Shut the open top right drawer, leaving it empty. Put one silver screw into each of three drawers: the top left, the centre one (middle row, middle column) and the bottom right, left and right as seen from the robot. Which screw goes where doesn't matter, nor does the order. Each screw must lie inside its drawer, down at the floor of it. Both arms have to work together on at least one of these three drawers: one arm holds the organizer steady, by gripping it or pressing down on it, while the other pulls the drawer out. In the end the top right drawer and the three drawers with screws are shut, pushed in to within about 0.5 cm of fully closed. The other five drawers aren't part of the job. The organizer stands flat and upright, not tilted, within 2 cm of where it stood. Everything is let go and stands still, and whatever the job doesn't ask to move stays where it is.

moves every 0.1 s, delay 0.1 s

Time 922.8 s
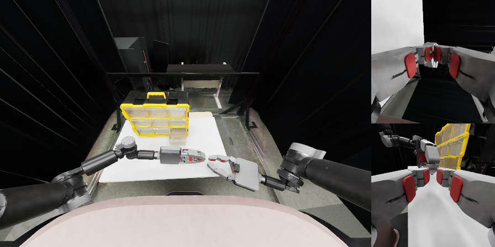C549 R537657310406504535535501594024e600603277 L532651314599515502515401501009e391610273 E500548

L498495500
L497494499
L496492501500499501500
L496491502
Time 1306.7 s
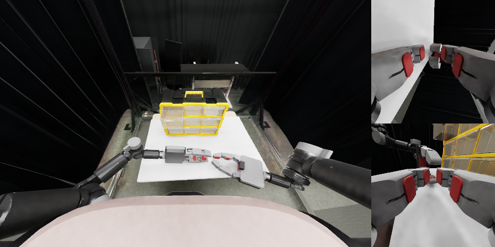C548 R546654314406503535535501594024e607601279 L540654318599515503515401501051e411614266 E500548

hold
hold
hold
hold
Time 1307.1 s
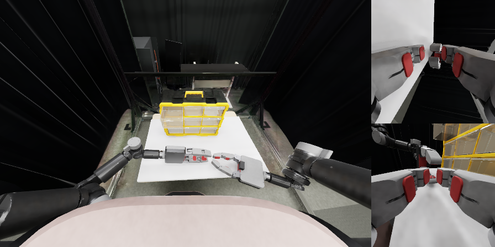C548 R546654314406503535535501594024e607601279 L540654318599515503515401501051e411614266 E500548

hold
L500501500500500500494
L500501500500500500494
hold
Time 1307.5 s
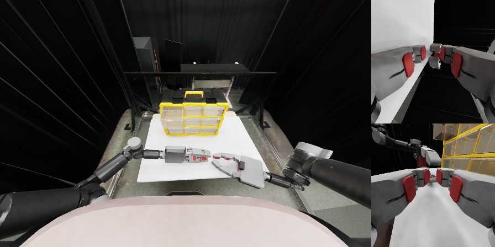C548 R546654314406503535535501594024e607601279 L540654318599515503515401501045e411614266 E500548

hold
hold
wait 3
L500500500500500500494
L500500500500500500494
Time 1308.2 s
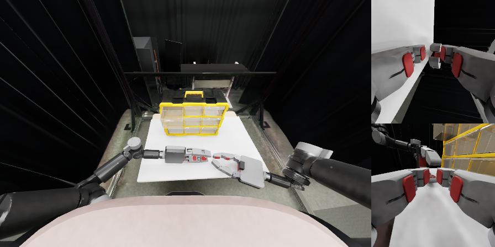C548 R546654314406503535535501594024e607601279 L540654318599515503515401501043e411614266 E500548

hold
hold
hold
hold
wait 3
